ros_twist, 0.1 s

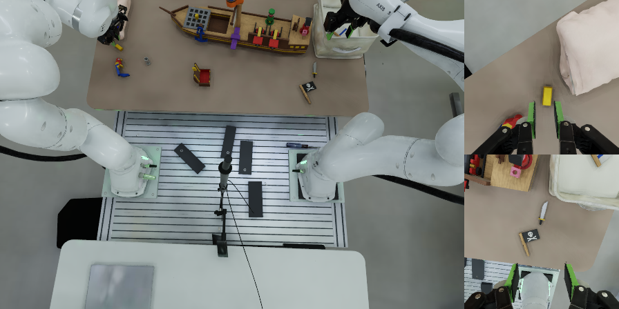R 387 -380 253, 0 0 -100, 18 -98 0, 62. L 482 480 67, 16 30 -94, 86 -51 -1, 27. Camera -240 -26 1003, 25 0 -97, 3 -100 1

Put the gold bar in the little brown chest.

right_twist: {linear: {x: 0.000, y: 0.000, z: 0.000}, angular: {x: 0.00, y: 0.00, z: 0.00}}
right_gripper: {position: 0.062}
left_twist: {linear: {x: -0.003, y: -0.003, z: 0.006}, angular: {x: 0.00, y: 0.00, z: 0.00}}
left_gripper: {position: 0.026}
